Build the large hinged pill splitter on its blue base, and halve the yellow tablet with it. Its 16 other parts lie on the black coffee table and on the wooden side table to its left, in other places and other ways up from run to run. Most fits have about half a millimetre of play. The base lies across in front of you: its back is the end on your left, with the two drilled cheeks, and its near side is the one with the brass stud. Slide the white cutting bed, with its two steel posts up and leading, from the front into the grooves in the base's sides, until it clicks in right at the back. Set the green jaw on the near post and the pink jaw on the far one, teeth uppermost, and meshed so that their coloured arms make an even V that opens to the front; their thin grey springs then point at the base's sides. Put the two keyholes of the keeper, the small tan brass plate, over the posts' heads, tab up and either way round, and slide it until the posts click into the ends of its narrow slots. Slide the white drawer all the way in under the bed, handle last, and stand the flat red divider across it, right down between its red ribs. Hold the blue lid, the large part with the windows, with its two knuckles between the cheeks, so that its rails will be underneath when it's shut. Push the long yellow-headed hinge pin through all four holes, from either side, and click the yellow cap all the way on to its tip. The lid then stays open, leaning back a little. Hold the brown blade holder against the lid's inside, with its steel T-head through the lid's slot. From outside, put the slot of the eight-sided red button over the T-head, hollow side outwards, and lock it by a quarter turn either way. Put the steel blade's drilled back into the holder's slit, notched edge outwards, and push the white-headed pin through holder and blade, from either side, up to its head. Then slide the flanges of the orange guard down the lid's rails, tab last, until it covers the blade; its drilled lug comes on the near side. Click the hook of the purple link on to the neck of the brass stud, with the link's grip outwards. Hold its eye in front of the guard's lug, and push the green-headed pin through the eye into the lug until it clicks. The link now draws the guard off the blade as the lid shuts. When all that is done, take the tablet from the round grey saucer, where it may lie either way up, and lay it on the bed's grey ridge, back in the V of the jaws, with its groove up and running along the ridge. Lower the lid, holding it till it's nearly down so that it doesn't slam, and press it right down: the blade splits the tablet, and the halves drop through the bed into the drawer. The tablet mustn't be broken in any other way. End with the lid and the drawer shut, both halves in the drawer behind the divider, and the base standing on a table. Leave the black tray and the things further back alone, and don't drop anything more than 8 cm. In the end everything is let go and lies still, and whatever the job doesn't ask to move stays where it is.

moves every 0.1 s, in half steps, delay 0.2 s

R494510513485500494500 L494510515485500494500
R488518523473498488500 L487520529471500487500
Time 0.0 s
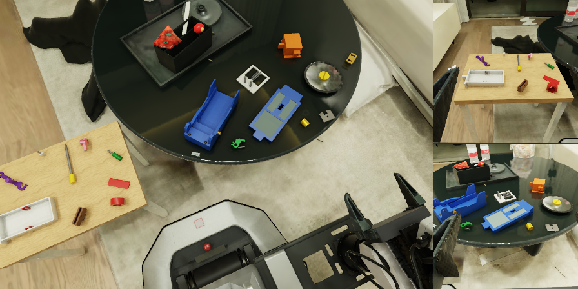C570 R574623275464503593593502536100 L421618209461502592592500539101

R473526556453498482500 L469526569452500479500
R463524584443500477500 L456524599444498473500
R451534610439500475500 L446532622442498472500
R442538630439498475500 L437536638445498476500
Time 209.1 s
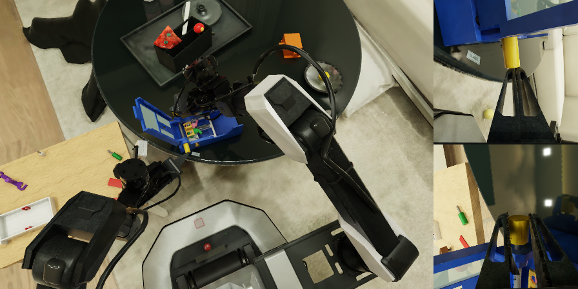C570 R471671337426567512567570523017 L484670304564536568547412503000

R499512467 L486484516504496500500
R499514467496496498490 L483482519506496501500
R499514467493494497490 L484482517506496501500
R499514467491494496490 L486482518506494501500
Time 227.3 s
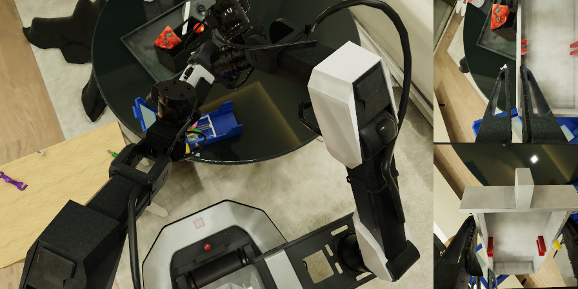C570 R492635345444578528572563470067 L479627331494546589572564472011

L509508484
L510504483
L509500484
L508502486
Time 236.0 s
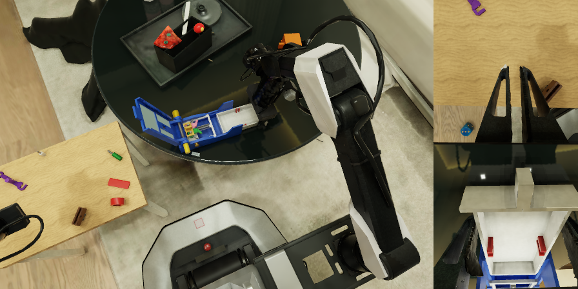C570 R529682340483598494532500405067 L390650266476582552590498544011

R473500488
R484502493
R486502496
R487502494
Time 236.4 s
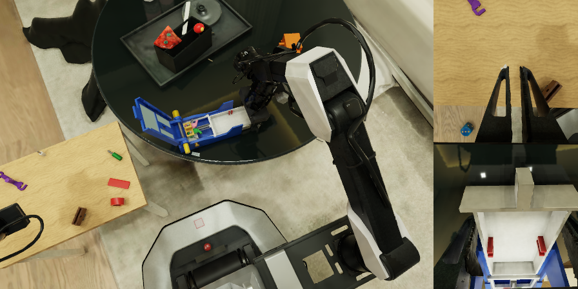C570 R524682338483598495532501405067 L390650266476582552590498544011

R484500493
R484500493
R483500495
R486500496
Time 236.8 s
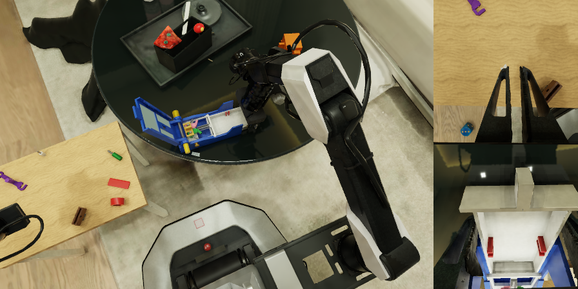C570 R521682337483598495532500405067 L390650266476582552590498544011

R493502497
hold
hold
hold
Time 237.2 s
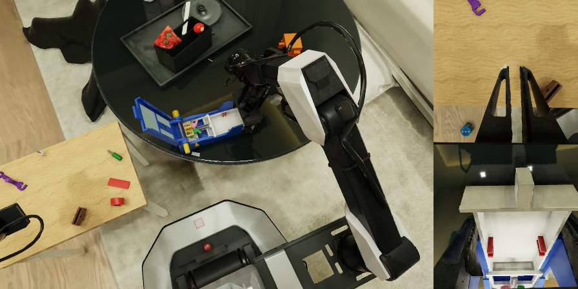C570 R519682337483598495532500405067 L390650266476582552590498544011

R503502499500500500514
R504502502499500502510
R505482504499500502506
R504460506502500501500
R504452506
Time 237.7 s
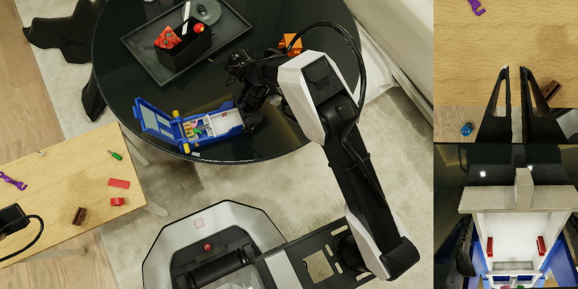C570 R519682336482598494532500405077 L390650266476582552590498544011

R505452509
R506454507
R506458507
R504472506
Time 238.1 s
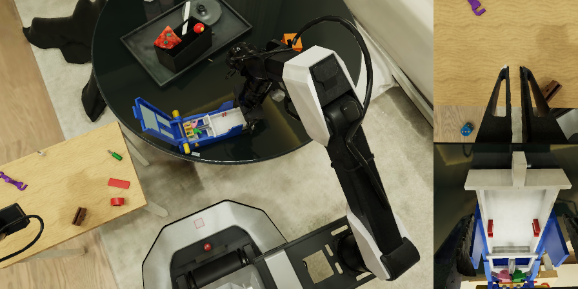C570 R520675336482598494533500406077 L390650266476582552590498544011

R504486506
R505496502
R504498502
R504498502
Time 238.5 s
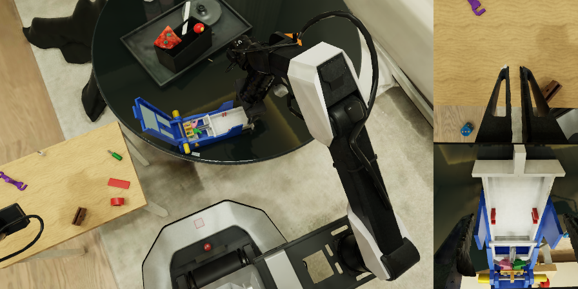C570 R520671337482598495533501406077 L390650266476582552590498544011

hold
hold
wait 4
R507496505508488501500 L528514510494512499540
R513490510514474502500 L556528523489524500540
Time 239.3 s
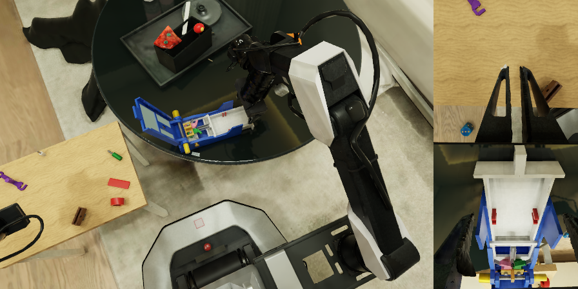C570 R520670337482598495533501405077 L390650266476582552590498544011

R522478514527460503500 L595550538484540497540
R529468517536448503500 L617570541477550497535
R534462513538444499500 L629576544476554496522
R536458512538446497500 L629574544476552496508
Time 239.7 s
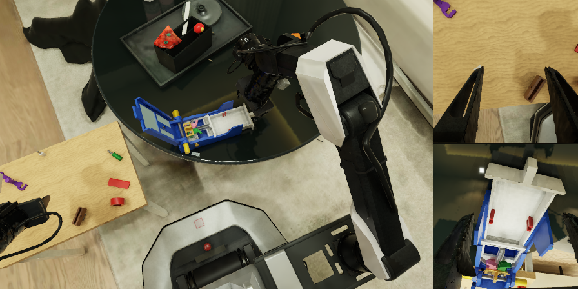C570 R523669339481598503555513418077 L401655272486585550597501526063

R537462505537446495500 L623574544477550497500
R541462501539446491500 L619574542477550497500
R544462495541448487500 L576562531485530500500
R545462492540448485500 L534548522494512499500
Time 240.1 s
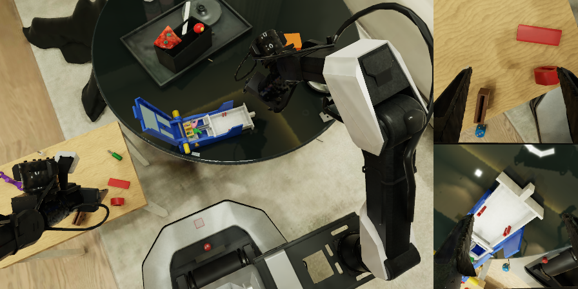C570 R530662341478596520584529455077 L425668280504592539600500490078

R545462487539448482500 L508526508
R548462486539452480500 L501510503
R548464480541452477500
R551464474540452474500
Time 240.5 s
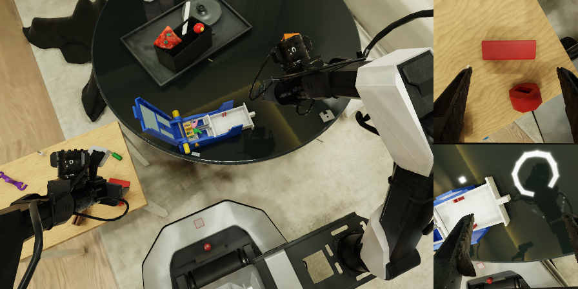C570 R539656339478590537597524500077 L433676284508594533598499480078

R542472475531464479500
R532478482524478485500
R516488489512490492500
R506494496
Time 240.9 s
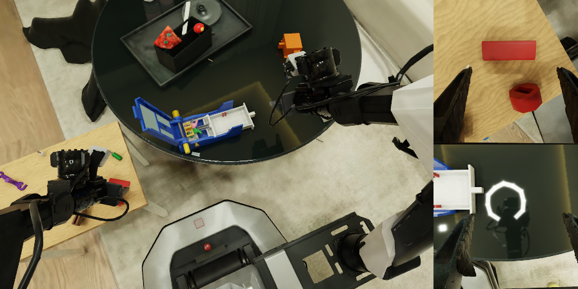C570 R548650335478583552594503535077 L433676284508594533598499480078

hold
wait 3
L499506502
L497512503500498500500
L497516501
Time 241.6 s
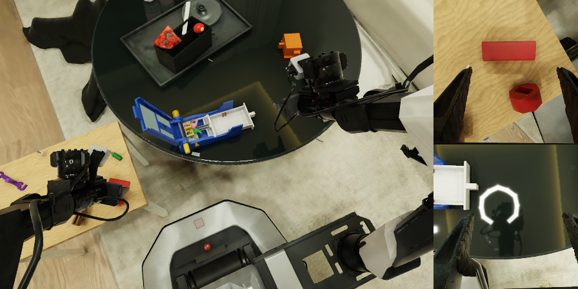C570 R549649334479582554593500537077 L433676284508594533598499480078

L496518498
L496516500
L495518502500496500500
L495518502
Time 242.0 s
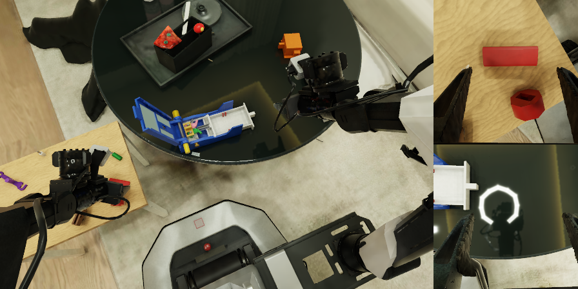C570 R549649334479582554593500537077 L433678285508594534598499480078

L496516500
L496516498
L496516500
L495518502500498500500
